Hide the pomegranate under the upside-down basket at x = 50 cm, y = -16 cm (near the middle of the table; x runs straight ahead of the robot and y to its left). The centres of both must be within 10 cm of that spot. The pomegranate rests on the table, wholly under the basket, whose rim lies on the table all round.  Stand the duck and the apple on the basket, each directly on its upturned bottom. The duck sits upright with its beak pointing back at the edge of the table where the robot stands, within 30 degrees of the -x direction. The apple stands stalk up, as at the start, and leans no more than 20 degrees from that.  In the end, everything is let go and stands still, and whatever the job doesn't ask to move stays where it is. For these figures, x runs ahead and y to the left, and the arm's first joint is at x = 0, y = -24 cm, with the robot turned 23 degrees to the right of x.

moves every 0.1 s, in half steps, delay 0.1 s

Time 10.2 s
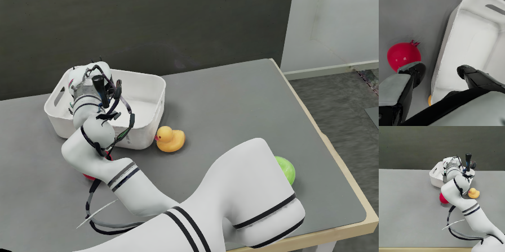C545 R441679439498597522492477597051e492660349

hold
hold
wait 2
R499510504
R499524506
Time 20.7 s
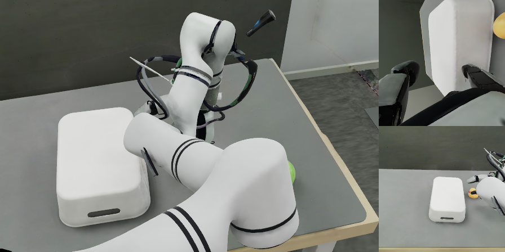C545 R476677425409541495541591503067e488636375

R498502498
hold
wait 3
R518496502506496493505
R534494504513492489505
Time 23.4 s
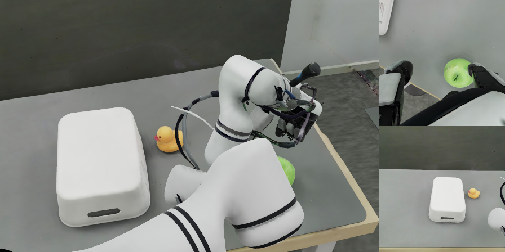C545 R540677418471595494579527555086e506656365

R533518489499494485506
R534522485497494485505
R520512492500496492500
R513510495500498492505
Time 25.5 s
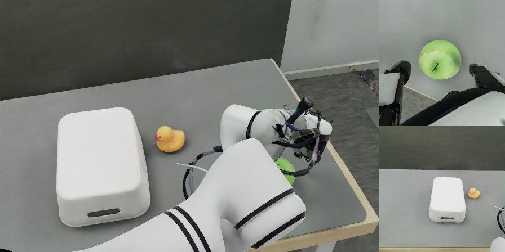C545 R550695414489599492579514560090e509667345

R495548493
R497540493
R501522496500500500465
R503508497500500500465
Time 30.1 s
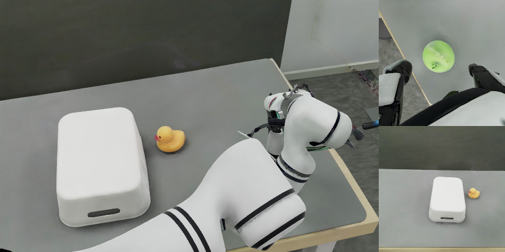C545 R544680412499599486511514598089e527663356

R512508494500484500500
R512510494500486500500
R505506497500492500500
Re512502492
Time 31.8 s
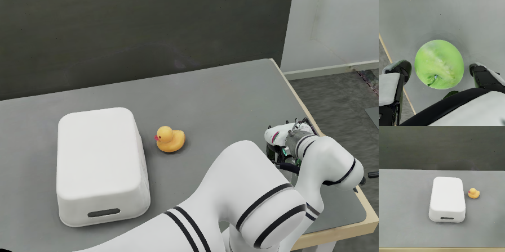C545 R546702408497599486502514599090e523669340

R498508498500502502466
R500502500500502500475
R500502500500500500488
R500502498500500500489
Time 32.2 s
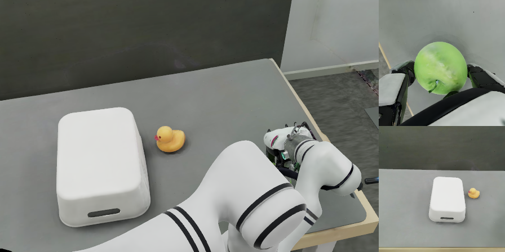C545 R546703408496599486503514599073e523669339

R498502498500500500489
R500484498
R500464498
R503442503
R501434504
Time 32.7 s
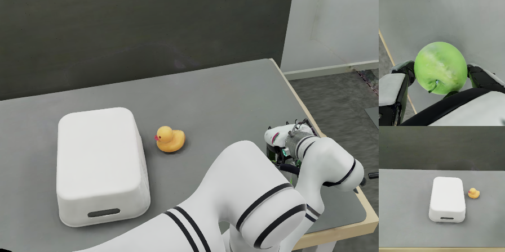C545 R546697407495599485503515599073e525668341

R502458502
R502484502e516498500
Re510500494
hold
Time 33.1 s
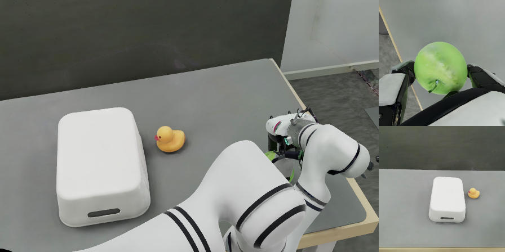C545 R546692408496599486503515599073e528667344

hold
hold
R486474509500496498490
R472450514498494498490
R458434523499490494490
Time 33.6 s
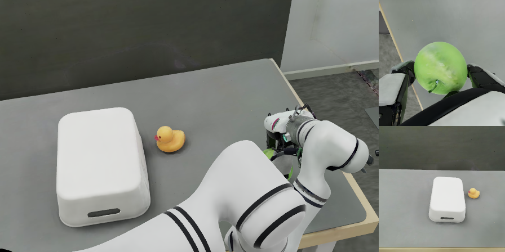C545 R543687409496599485501515599073e530665347

R452432524500488492490
R447442525500486492490e522474546
R450452524500488492490e522474538
R448464521500486490490
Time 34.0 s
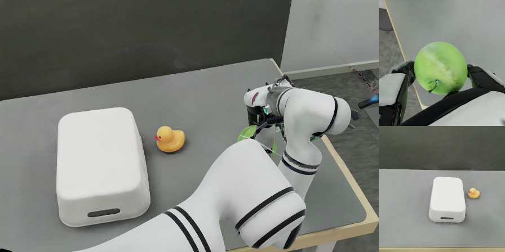C545 R532675414502599485494516599072e533660358

R446468523500486492490
R443474524500488492490
R443478526500488492490e506476530
R441484524500486492490e506478526
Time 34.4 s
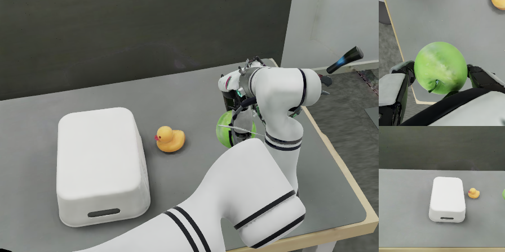C545 R521669419508599485486516598072e533656365

R441486524500484490490
R437488523500486492490
R437490523501488494490
R434494520501488494490
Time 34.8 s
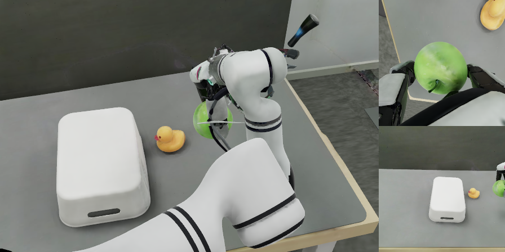C545 R509667424516598487477516596072e530652371

R432496520502486492490e479482522
R433498518502486492490e479482520
R437500517500486492490
R433500514499486494490
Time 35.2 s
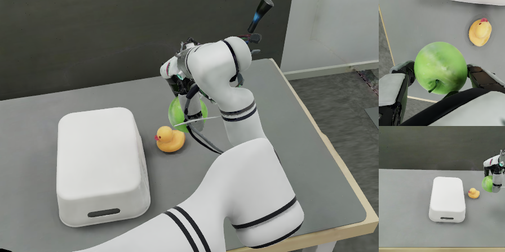C545 R495666427522597489469517594072e524649374

R431502513501486494490
R432504511502488492490
R432506511502488492490
R430508509504486493490
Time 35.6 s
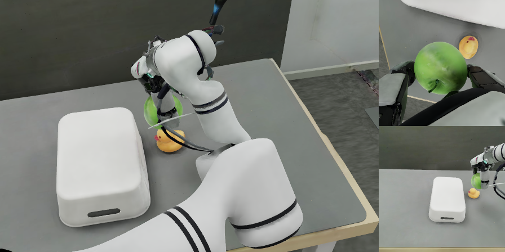C545 R482667430528596493462518591072e516647376

R433508507504486493490
R433510507501486494490
R432510509501488494490
R431512507502488492490
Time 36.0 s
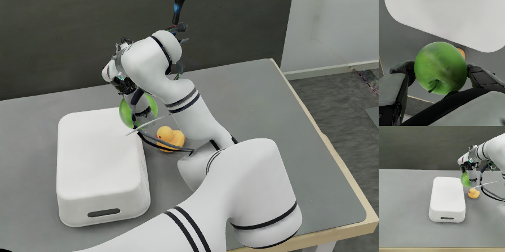C545 R470668431532595497455518587072e509645377

R431512507504486493490
R437512508503488495490
R445512506503490495490
R458510505503492497490
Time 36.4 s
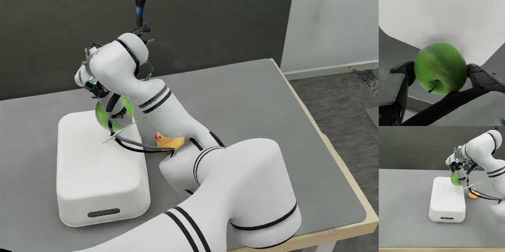C545 R456671433537593502448519583072e501643376

R470514504501494496490
R478518505
R481518504500496498490
R485516503
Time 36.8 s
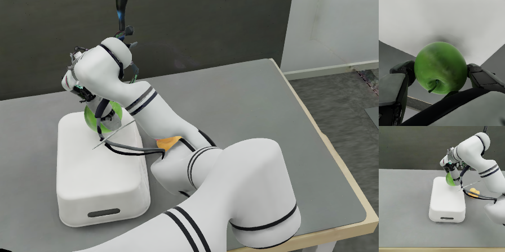C545 R451674434538592504445519581072e498643376

R487514501
R492512500
R496512499500498500490
R498514500
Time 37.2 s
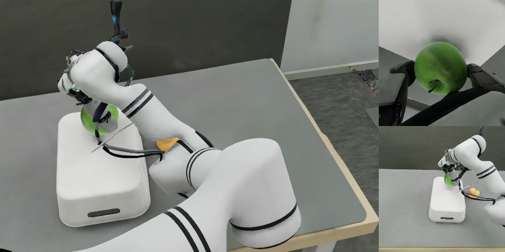C545 R449676434538592505444519581072e498644375

R498518500
R498512500
R500508498500500498527
R500502500500500498527
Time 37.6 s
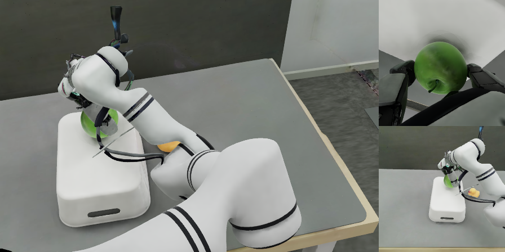C545 R449678434539592506444519581074e498644374

R498502498500500500520
R498502498500500500512
R498502498500500500508
R500502500500500500506
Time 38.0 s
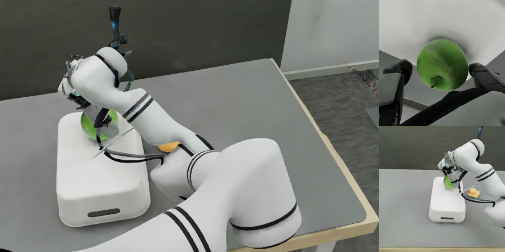C545 R449678434539592506444519581089e498644374

R500502500500500500505
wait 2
R490476498
R480450498
R466420498
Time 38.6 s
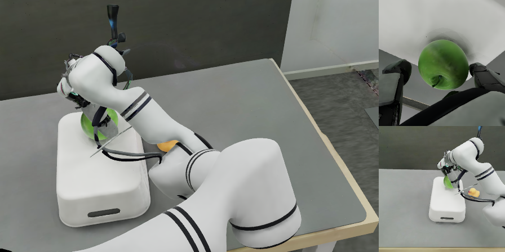C545 R447674433539592506444519581090e495641375

R464408496
R493434505499506506496
R526468514495512511500
R555504519493516513491
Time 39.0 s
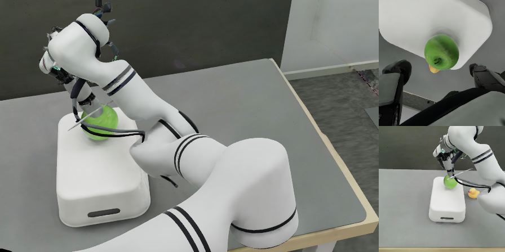C545 R445661434535593503446518583090e492635378

R557514521494516517493
R559524519495518515487
R559522521497516516490
R555528519498514516490
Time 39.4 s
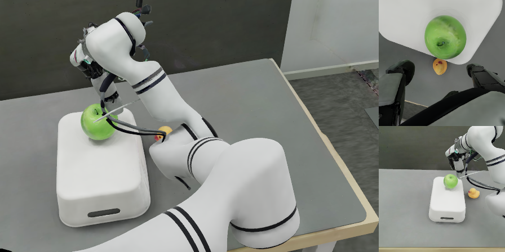C545 R457665438525597496454515588077e501640378

R556532517499514514494
R552538514499512512500
R550538513499512512500
R549542511499512512500
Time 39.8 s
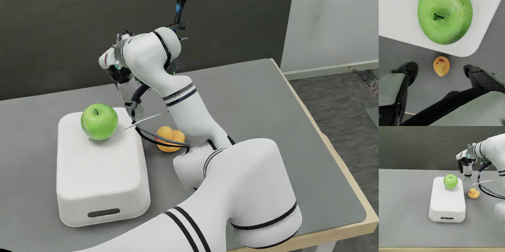C545 R467673441515599493462512592072e510647376

R548542513500512510500
R529524509501506506500
R525520508501506506500e533512489
R525522508500506508500
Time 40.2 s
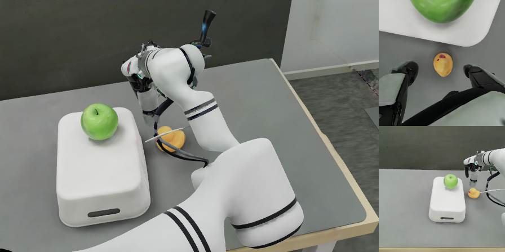C545 R474679443509599492466510594072e517652372

R533528507499506504500
R516514503
R514512503502502502500
R513514505501504504500
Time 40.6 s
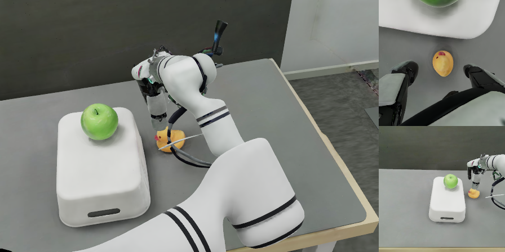C545 R478683444506599492469510595072e522654370

R516514503
R514510503500502502500
R514510503500502502500
R511510505502504502500
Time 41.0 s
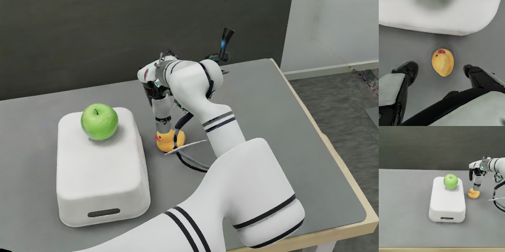C545 R481686445504600492471509595072e524655368

R511510505
R510508502500502502500
R506502501
R504502501
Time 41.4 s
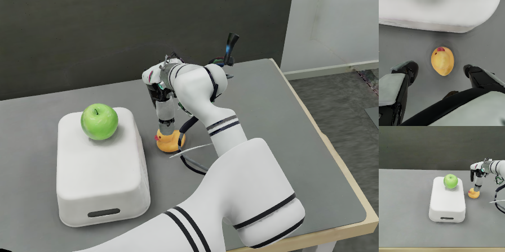C545 R483687445503600492472509596072e525656367

hold
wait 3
R500514500
R498528498
R499546494
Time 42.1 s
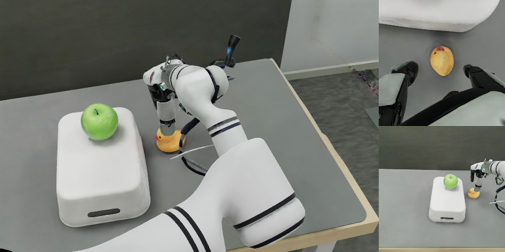C545 R483690445503600492472509596072e526657365

R499554494
R501552496
R501542496
R500520498502500500460
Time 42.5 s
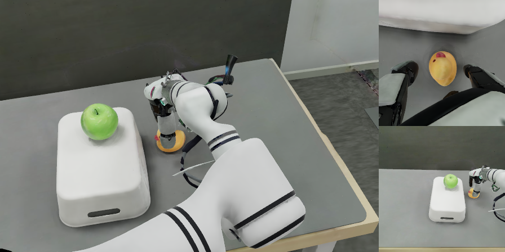C545 R483700444503600492472509596072e526660361

R498506500500500500460
R498498502500500500460
R498498502500500500469
R498500500500500500481
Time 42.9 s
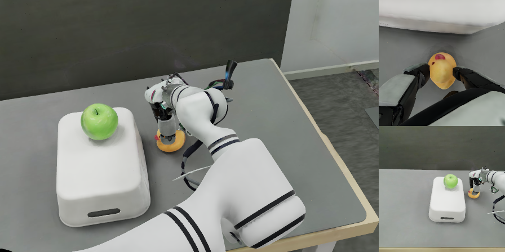C545 R483700444503600492472509596027e526660361

R498500500500500500488
R500500500500500500488
R500500500500500500488
R500482500
R500464500
R499442504
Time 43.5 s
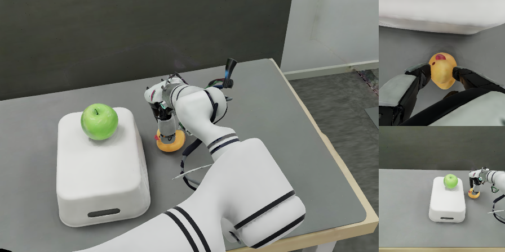C545 R483699444503600491472510596027e526660361

R500434502
R500456502
R500484500e511494507
Re510498500
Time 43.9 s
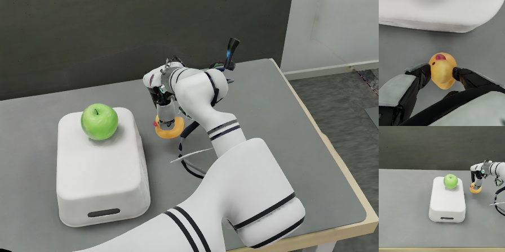C545 R482689444503600491473509596027e526657365

hold
hold
hold
R495472493502490500490
R489442483502482502490
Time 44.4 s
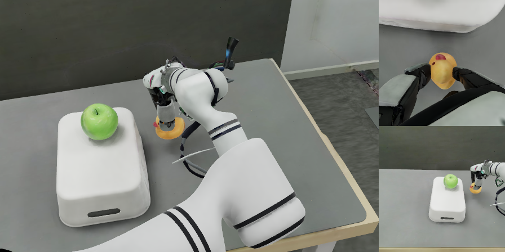C545 R483688443504600491470509595027e527655367

R483420476502472502490
R480416469500464500490
R479428465500462500490
R477440464500460502490
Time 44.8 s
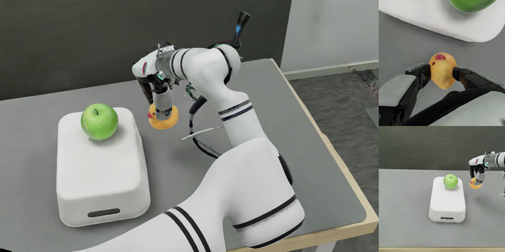C545 R479672437505600494448508585027e531650373

R478458462498460502490
R477464464498462502490
R478474462498462500490
R478480462498460500490e509474516
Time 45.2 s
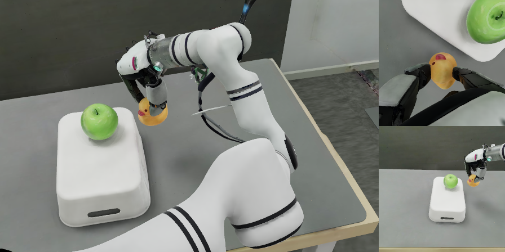C545 R474665430507600496426508567027e532644377

R478486462498460502490e507476514
R478490462498462502490
R476494462498462500490
R473496463498460500490
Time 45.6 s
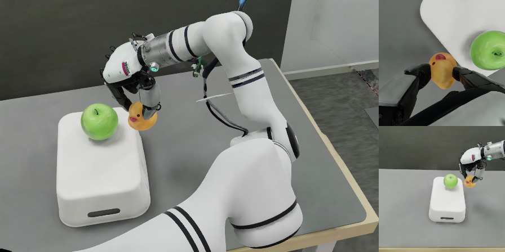C545 R470663423508600498410508543027e532640380

R473500463496460501490
R474504461496460501490
R474508461496460499490
R471510463498460500490
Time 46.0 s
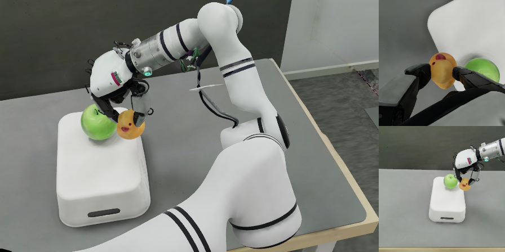C545 R464663416508600500401508515027e527637382

R471512463498462500490
R473514463496462499490
R473516463496460499490
R473518463496460499490
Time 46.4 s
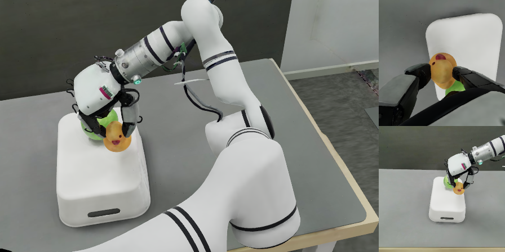C545 R458666409508600503401508487027e520635385

R474520461498460500490
R475518464498462500490
R485512476497478497490
R491514484497486497490
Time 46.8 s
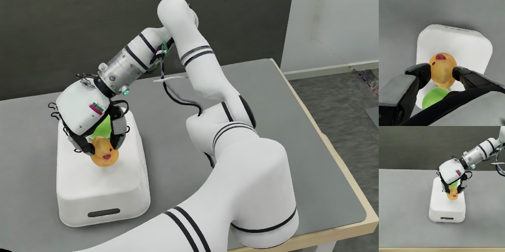C545 R454669403507600504407508463027e513632386

R492520488500486500490
R493522486498488498490
R496518489498490498490
R498514491498492500490
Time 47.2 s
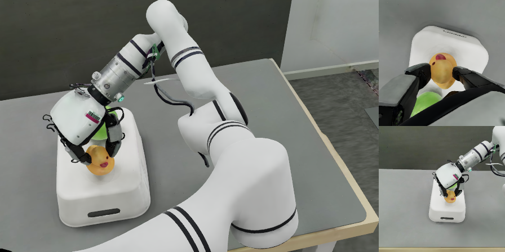C545 R452673401507600505411508455027e510631386

R499514496
R498514498
R500516498500498498490
R500514498
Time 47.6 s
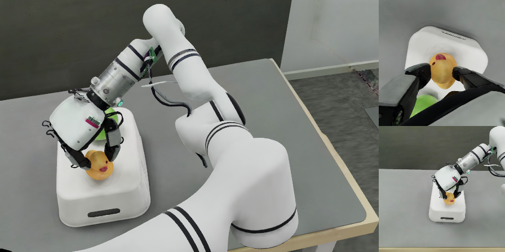C545 R452676400507600505412508453027e509631385

R500508498498500498540
R500502498498500500540
R502500500500500500536
R502500500500500500523
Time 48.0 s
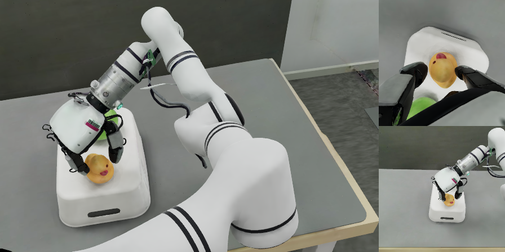C545 R452677400507600504412508453052e509631385

R502500500500500500515
R500500500500500500509
R500500500500500500507
R500500500500500500505
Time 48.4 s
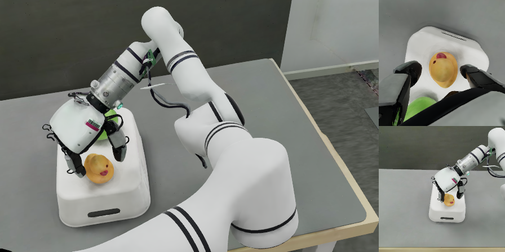C545 R452677400507600504412508453063e509631385

hold
hold
R498474500
R497448497
R493418494
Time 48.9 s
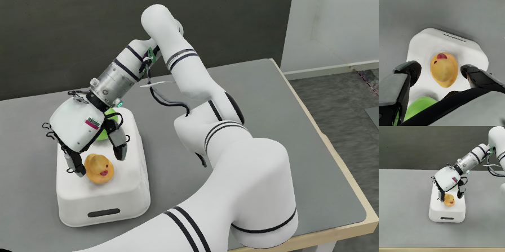C545 R452672400508600503412509453063e509629386

R494406488
R499418475
R507436461
R508470475
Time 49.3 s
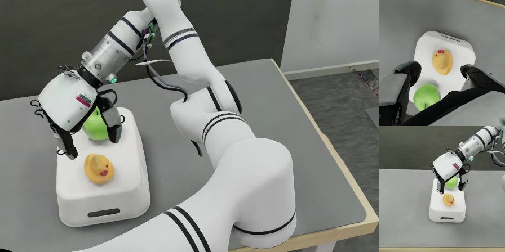C545 R452656394508600503412509454063e508625387

R501492494e514498503
Re512498503
hold
hold
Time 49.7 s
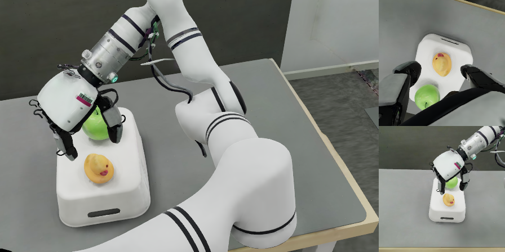C545 R452655393507600504412508453063e509626388

hold
hold
hold
hold
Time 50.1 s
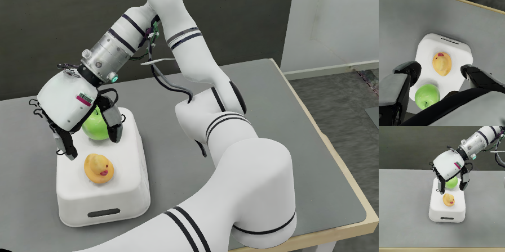C545 R452655394507600504412508453063e509626388

hold
hold
hold
hold
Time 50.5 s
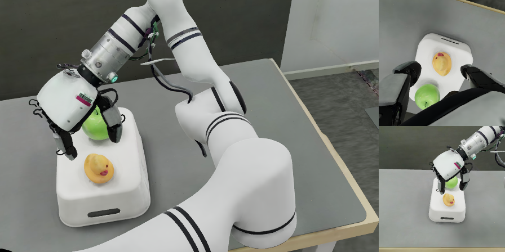C545 R452655394507600504412508453063e509626388

hold
hold
hold
hold
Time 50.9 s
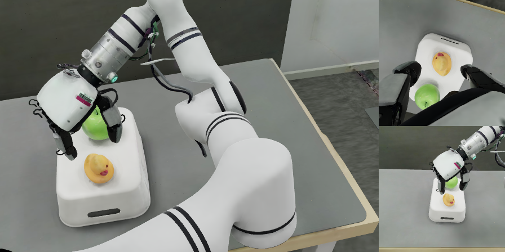C545 R452655394507600504412508453063e509626388

done
